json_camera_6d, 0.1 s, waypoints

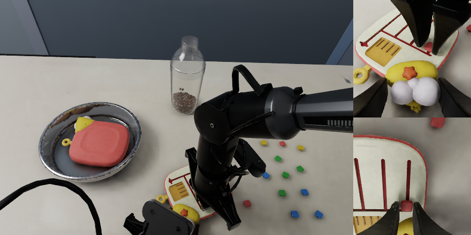R 58 172 486, -5 71 70, 42 66 -63, 13. L 9 208 472, 41 -15 90, 86 41 -32, 56. Camera 509, 4 -68 -73
{"right": {"position": [0.058, 0.172, 0.486], "rotation": [0.907, -0.259, 0.331, 0.417, 0.656, -0.629], "gripper": 0.013}, "left": {"position": [0.009, 0.208, 0.472], "rotation": [0.318, -0.901, -0.294, 0.856, 0.406, -0.321], "gripper": 0.056}}

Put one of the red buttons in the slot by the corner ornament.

{"right": {"position": [0.062, 0.171, 0.488], "rotation": [0.904, -0.264, 0.336, 0.425, 0.649, -0.632], "gripper": 0.000}, "left": {"position": [0.010, 0.209, 0.471], "rotation": [0.322, -0.900, -0.295, 0.855, 0.410, -0.318], "gripper": 0.016}}
